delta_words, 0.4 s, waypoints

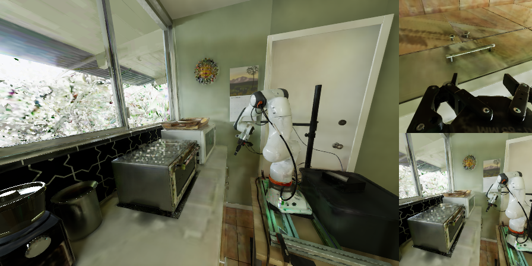R 335 462 1103, -49 85 -18, -28 -35 -90, 88. Camera 480, -1 20 98, 100 4 0

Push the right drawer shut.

done
